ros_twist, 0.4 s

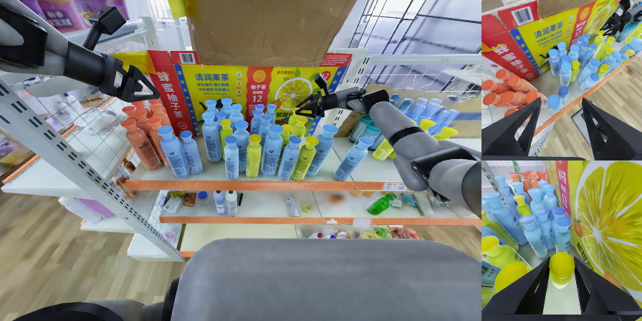R 660 -177 180, 24 87 -42, 97 -26 2, 39. L 440 288 344, 63 -44 -64, -57 -82 0, 69. Base. Camera 66 60 494, 69 0 -72, 1 -100 0

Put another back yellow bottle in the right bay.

right_twist: {linear: {x: -0.001, y: 0.003, z: -0.008}, angular: {x: -0.02, y: 0.01, z: 0.02}}
right_gripper: {position: 0.000}
left_twist: {linear: {x: 0.000, y: 0.000, z: 0.000}, angular: {x: 0.00, y: 0.00, z: 0.00}}
left_gripper: {position: 0.070}
cmd_vel: {linear: {x: 0.000, y: 0.000}, angular: {z: 0.000}}
